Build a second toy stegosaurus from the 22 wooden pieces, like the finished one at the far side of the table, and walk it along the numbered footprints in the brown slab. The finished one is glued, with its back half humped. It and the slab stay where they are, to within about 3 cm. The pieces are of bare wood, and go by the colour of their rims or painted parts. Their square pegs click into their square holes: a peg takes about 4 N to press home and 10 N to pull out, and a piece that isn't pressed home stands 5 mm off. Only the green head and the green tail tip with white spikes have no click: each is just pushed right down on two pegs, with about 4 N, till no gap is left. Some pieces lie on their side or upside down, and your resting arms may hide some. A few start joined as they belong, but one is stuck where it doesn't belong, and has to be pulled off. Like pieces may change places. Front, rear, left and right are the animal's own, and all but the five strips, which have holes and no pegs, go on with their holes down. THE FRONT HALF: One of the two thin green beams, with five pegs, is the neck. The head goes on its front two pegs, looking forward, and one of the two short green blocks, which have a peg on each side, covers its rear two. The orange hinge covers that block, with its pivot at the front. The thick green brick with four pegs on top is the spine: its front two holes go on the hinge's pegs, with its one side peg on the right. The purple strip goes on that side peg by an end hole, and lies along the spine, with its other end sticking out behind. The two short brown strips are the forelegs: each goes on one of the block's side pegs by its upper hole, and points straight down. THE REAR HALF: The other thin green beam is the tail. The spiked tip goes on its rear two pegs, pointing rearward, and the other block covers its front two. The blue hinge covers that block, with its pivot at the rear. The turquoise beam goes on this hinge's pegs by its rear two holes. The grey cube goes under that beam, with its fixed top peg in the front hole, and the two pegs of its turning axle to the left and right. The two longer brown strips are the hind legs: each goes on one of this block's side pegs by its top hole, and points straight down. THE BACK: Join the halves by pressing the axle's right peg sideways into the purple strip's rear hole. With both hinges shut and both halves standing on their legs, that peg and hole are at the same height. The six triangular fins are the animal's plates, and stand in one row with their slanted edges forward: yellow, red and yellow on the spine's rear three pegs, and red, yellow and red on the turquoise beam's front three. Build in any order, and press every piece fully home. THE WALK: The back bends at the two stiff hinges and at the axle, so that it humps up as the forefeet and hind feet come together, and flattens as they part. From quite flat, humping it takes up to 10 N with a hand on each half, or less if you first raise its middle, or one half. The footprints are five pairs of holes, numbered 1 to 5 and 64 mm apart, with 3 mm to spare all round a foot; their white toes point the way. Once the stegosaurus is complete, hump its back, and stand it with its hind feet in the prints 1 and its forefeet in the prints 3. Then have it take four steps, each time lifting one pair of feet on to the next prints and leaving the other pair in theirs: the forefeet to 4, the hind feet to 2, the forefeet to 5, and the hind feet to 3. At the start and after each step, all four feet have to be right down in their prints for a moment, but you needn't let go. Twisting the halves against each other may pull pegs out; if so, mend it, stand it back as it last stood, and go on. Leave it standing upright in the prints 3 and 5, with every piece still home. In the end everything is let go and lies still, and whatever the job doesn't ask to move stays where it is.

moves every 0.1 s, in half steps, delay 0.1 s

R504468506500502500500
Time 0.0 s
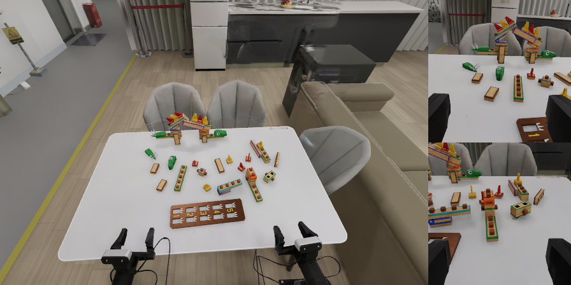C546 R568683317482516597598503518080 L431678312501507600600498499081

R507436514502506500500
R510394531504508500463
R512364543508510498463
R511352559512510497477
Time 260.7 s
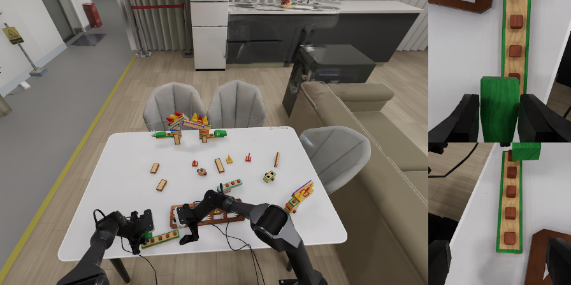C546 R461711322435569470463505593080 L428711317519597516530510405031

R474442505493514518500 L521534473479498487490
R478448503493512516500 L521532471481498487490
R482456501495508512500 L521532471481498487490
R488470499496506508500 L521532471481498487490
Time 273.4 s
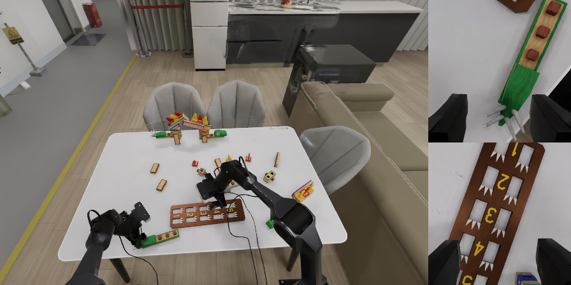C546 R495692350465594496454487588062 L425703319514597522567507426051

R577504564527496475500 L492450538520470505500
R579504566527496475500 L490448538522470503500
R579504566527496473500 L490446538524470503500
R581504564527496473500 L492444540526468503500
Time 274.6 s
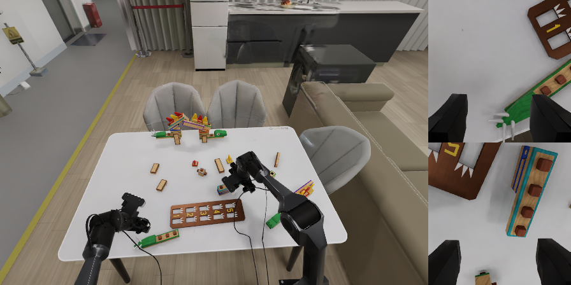C546 R532695371504598519445487582062 L424688324501591540594513469051

R595518559518490463500 L494426544536474496500
R595522557516490461500 L494424544536474496500
R595530557514490461500 L494422542538474496500
R593534555514488461500 L496422540538474494500
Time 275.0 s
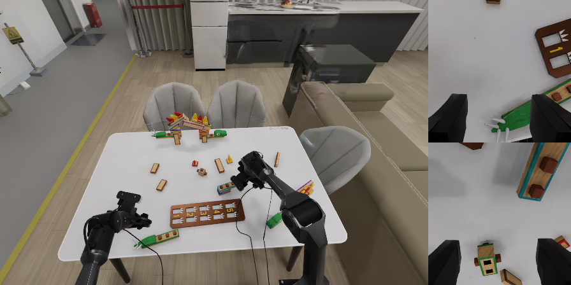C546 R545698377518596524443491581062 L424682326498588547598510484051

R585534552512488463500 L496424540538476494500
R578536550512486465500 L496426540536478494500
R570536546510486468500 L496428538536482496500
R558532539509486472500 L496432536534486498500
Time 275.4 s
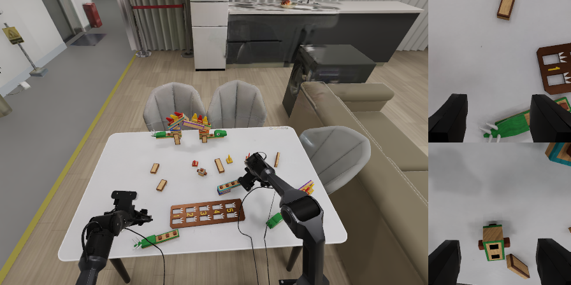C546 R556703382530592526440496580062 L425677327496585553600506498051

R548532534507488476500 L496436536534488500500
R539528530507488480500 L494440536532490500500
R535526528507488482500 L494442536532492500500
R531522526507488482500 L496444534530494502500
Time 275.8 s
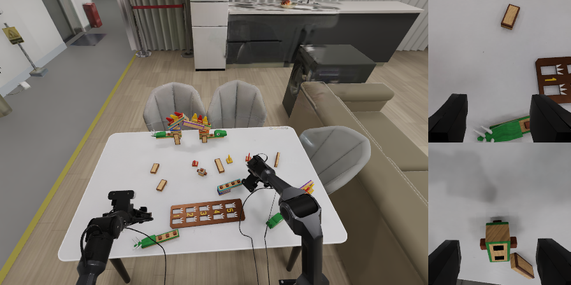C546 R560708384534590527440499580062 L425675327495582557600503505051

R525514523507488484500 L494448534528496503500
R523512521505488486500 L496452534526498503500
R521512521505488486500 L494454534528498503500
R523516519505488486500 L496456534528498503500
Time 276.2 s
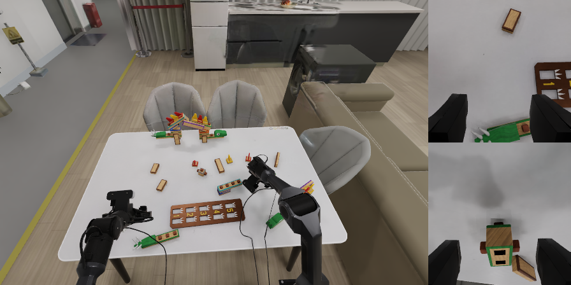C546 R562710385535590527440499580062 L425674327494581558600501508051

R521518519505488486500 L496458532528498503500
R521514519505488486500 L497466526522498503500
R519510519505488486500 L497472522518498503500
R517504519507488486500 L497474522516500503500
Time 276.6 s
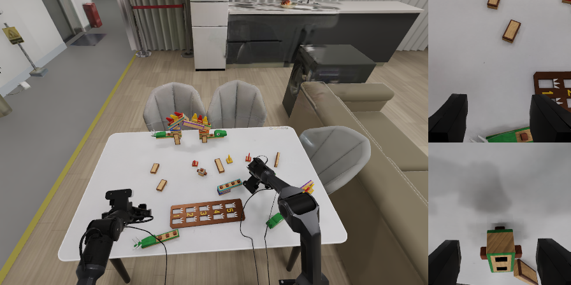C546 R562713385535590527440500580062 L425672329493578562600501510051

R517502517507488486500 L497474522516500503500
R517500517505488486500 L497478518514502503500
R515500517505488486500 L497482512510502503500
R513498515505488488500 L500488506506500502500
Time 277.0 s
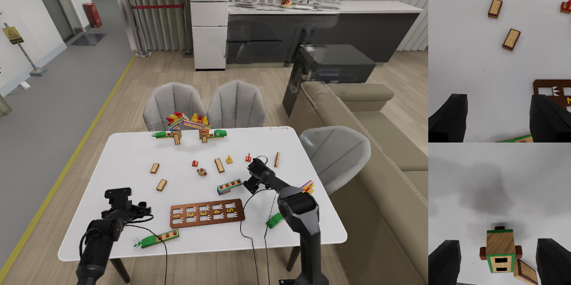C546 R563713386536589528439500579062 L425670331493574566600501509051

R509498510502490492500 L500494504
R506498506502494494500 L500496502
R504498502
hold
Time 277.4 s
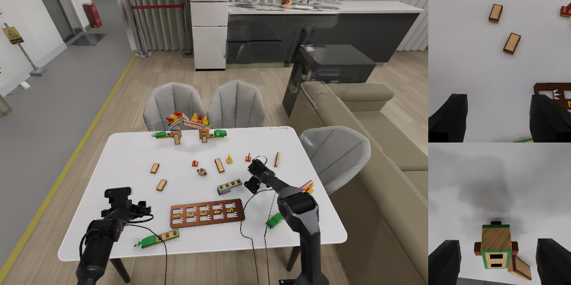C546 R564713388538587532435501576062 L424669331492574567600502510051

hold
hold
hold
R504512506
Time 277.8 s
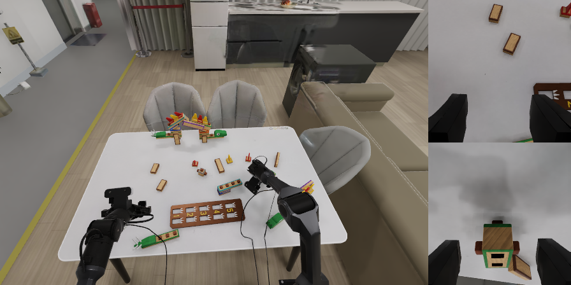C546 R564713388538587532435501576062 L424669331492574567600501510051

R510522508
R511526511
R513526511
R512520509
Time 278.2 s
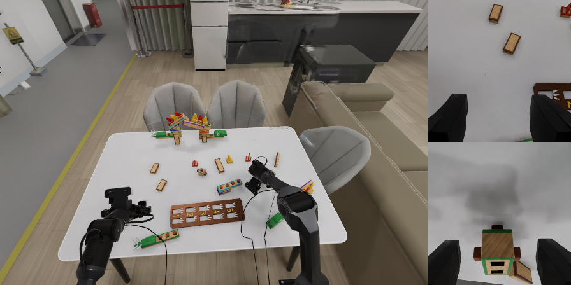C546 R566717389538587532435501576062 L424669331492574567600502510051

R510514504
R508512504
R508514506
R510516506
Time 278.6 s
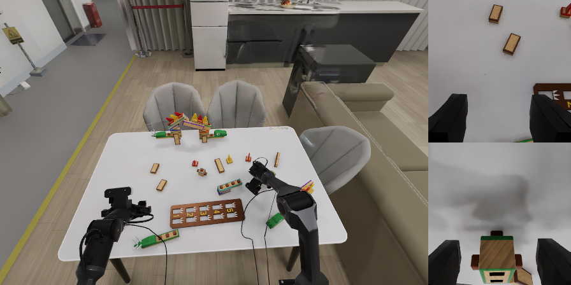C546 R567719390538587532435501576062 L424669331492574567600502510051

R508514506
R506506504
R504502502
hold
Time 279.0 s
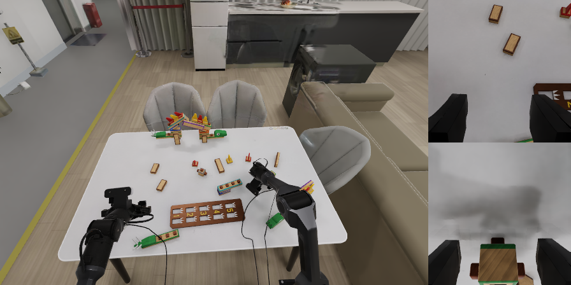C546 R567721390538587532435501576062 L424669331492574567600502510051

hold
hold
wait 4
R500500500500500500460
R498500500500500500460
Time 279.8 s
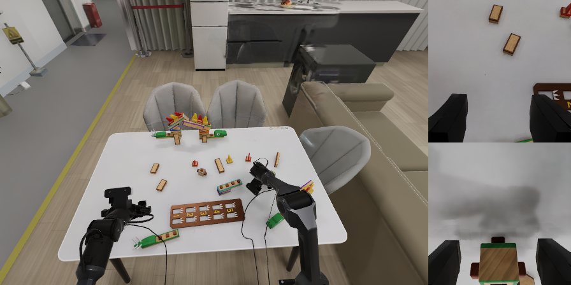C546 R568721390538587532435501576047 L424669331492574567600502510051

R498490500500500500460 L498470506502502502500
R500482500500498500470 L496440510504502504500
R500480500500498500470 L494442508
R488454505508498504470 L483446521505502516500
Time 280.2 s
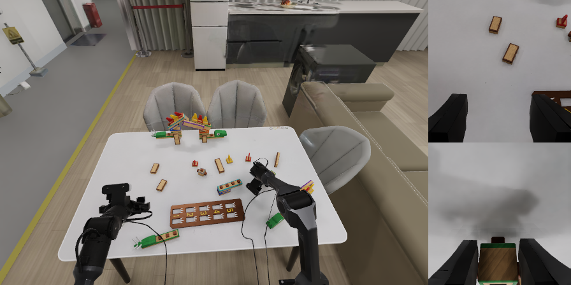C546 R568721390538587532434501576031 L424660333492570571600503509051

R477428511516500509490 L472446537511504527500
R463412518529500517490 L462450548520502535530
R451412524537500524490 L461456556526504537530
R439420525541498530490 L465460558530506538516
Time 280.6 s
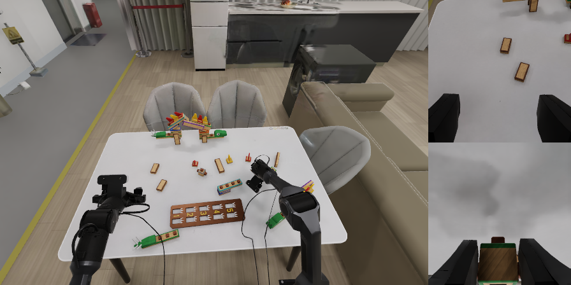C546 R565711392533585540436489576031 L419651340483561578598517508079

R433426527543496530490 L467466556530506538500
R431430523540494532490 L475472551530508538500
R429430520540494534490 L484472547530512536500
R423430514540492538490 L500474544530518534500
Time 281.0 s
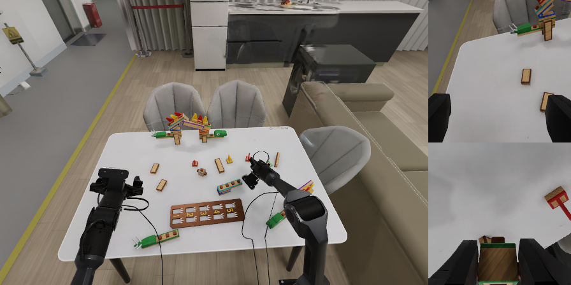C546 R557702395521580557439465572031 L415646348477542588593535508080

R419432510538490540490 L512474541528522533500
R414434504536488544490 L526482533526526531500
R410434497532486546490 L537488530525530529500
R404436489528484549490 L551500521519536525500
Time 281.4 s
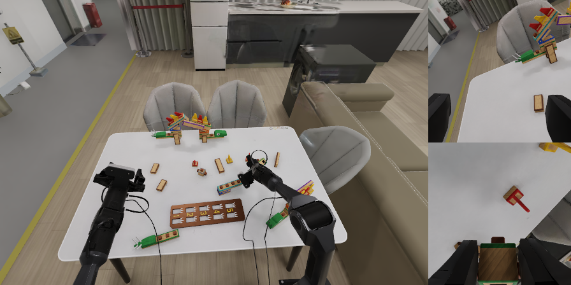C546 R548695395505571570447443562031 L419641355484524596586551502080

R403438483525482551490 L559510515515538523500
R399440473519478553490 L568522507511540519500
R398444465515478553490 L572530500507542514500
R421452474512482539490 L548524498502528506500
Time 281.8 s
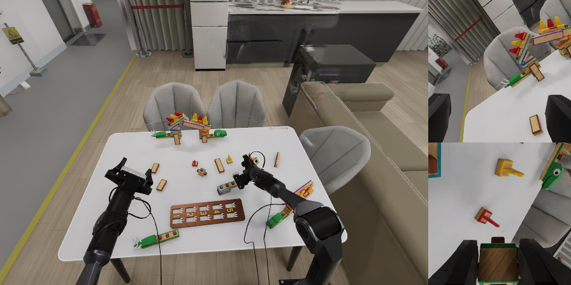C546 R536690391484564575457427553031 L430643357505514599577563487080

R422456468508484540490 L547530490498528504500
R418456458506480544490 L551538487496530504500
R428460464504482540490 L539538488496522500500
R424458458500480542490 L541542484494524500500
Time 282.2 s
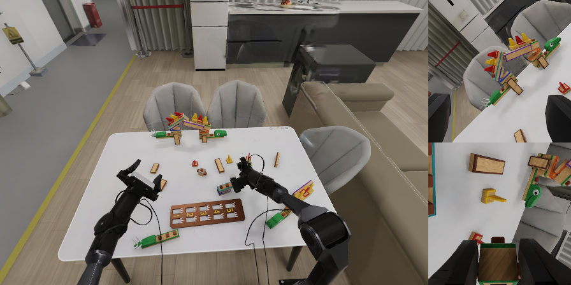C546 R528687385470559575466420549031 L441647355524515596569567472080

R420458450498478544490 L543546478490526499500
R428462454496480540490 L535542482490520497500
R427466446492480542490 L535546476488520495500
R427468438488480543490 L537550472486522495500
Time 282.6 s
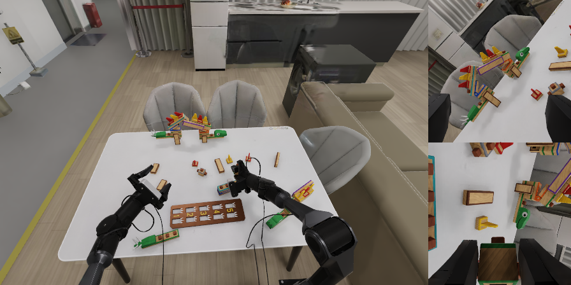C546 R521685378455555571473417548031 L449652351540519590560568459080

R435472443488482539490 L531546476486518493500
R435470437486482539490 L531546472486520493500
R435470431482480539490 L532548468484520493500
R441472437482482537490 L525544471484516491500
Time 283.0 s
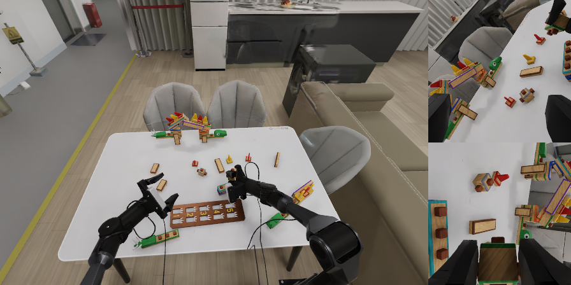C546 R514683369442553562480417552031 L458659344556524579549567445080

R443474433480482537490 L528544467482516491500
R446474427478482537490 L530546463482518491500
R449474431478484535490 L528542467483514489500
R450474425474482535490 L530542463483516489500
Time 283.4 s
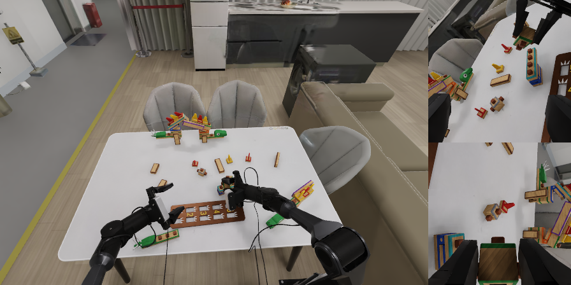C546 R509682358431551552485420558031 L466666336568530567538563433080

R450474421472482535490 L532542460483518489500
R454476428472482533490 L530538463483516489500
R456476422470482533490 L534536460485518487500
R458476416466482534490 L540536458485520485500
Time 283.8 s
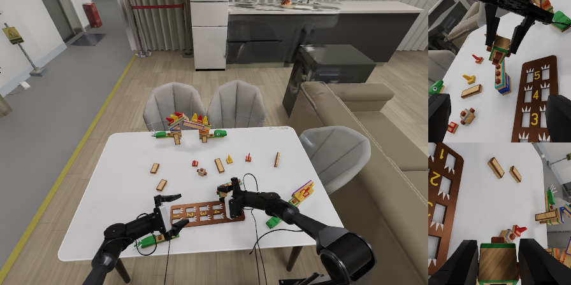C546 R505682347422549540486425565031 L472672327578534553527558423080

R462476424468484532490 L536532464487516485500
R464476420466484530490 L540530470487514485500
R468476418464484530490 L541530476489512485500
R470476428467486526490 L535524486491508486500
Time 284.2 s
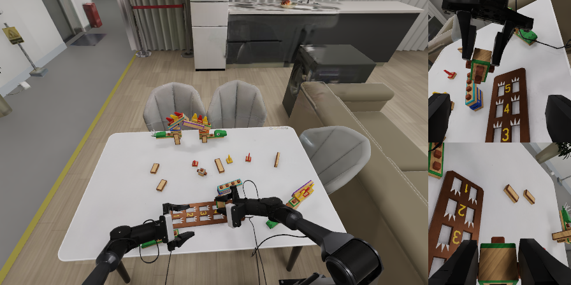C546 R502681335416547526486434573031 L480677319586534537515553417080

R471476434469486526490 L534522498491502486500
R475476441469488524490 L534520506493498486500
R477478447471490525490 L530520510493494488500
R478480453473492523490 L521524515492490492500
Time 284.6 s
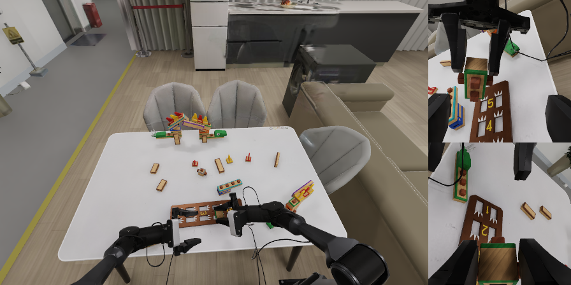C546 R501681326412545515483441579031 L486680316590531529510551415080

R478480461475494521490 L513524519492488494500
R478480467477496521490 L509524520492486496500
R479478473477496521490 L507520518492486496500
R479482477479496519490 L501514516492486496500
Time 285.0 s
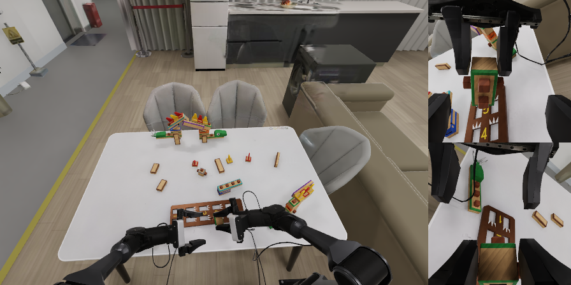C546 R501682320411544509481445581031 L489683316591531528510550414080

R479482481479498519490 L495510516492488496500
R481486481479498519490 L493508514494488496500
R481488481481498519490 L493506514494488496500
R481484487481500519490 L493504514494488496500
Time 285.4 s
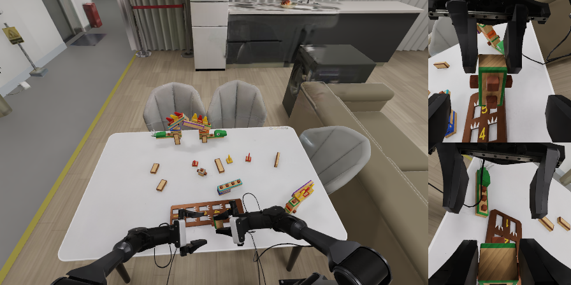C546 R501683318410544506480448583031 L490684317591531528510550414080

R478480493483502519490 L493504514494488496500
R478478497485502519490 L493504512494488498500
R478478499485502519490 L496502508496492498500
R478478499485502519490 L498502504
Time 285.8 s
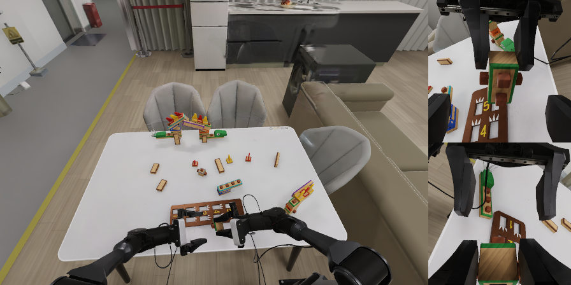C546 R501683317410544505479448583031 L489685318589531532515548413080

R478478499485502517490
R482482501487504515490
R488486505489504511490
R492488506494504508490
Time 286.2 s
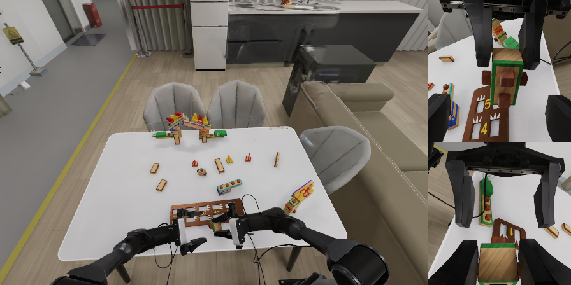C546 R499681316408539504483451585031 L489684318589531533516547413080

R496492504496502504490
R498494504
R498496502
R500496502
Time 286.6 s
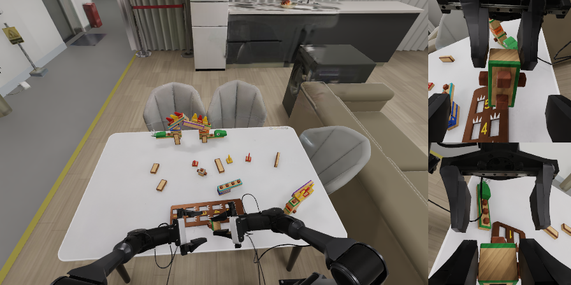C546 R498681317407538504484452587031 L489685318589531533516547413080

hold
hold
hold
hold
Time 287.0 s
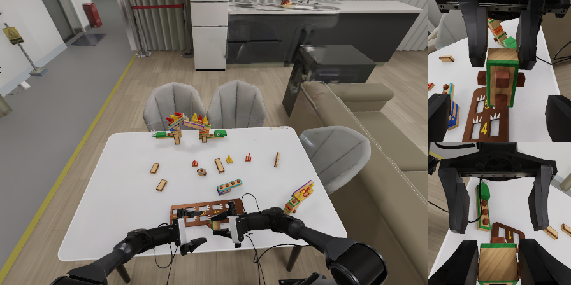C546 R498680317407537504484453587031 L489685318589531533516547413080

hold
L512502503
L522506507
L529508513
L529508519
L523502519
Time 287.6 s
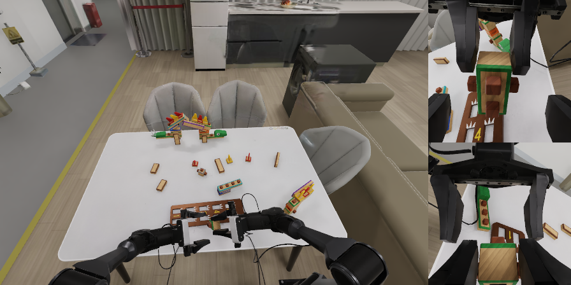C546 R498680317407537504484453587031 L493687318590531531514545412080

L519498519504496498500
L519498517
L519496517
L517494515506498500500
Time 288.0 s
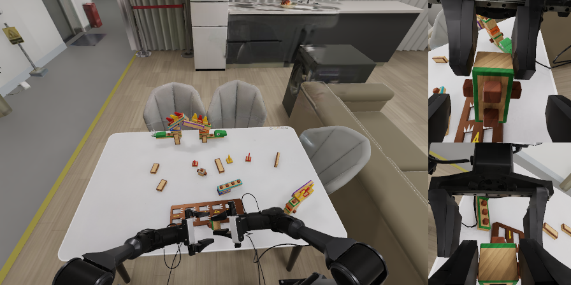C546 R498680317407537504484453587031 L496689319590531532516545412080

L517492515506500500500
L517492515506500500500
L517492513
L511490511506500498500
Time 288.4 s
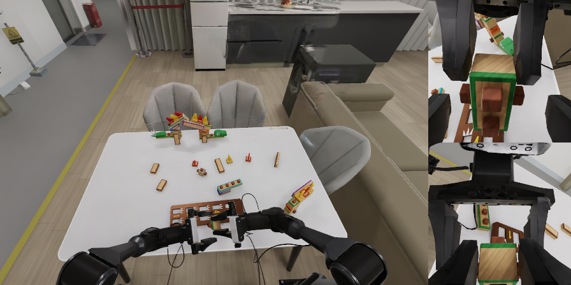C546 R498680317407537504484453587031 L499690320589531532516545412080

L507488510506500498500
L504486508506500498500
L504484506506502498500
L504484506506502498500
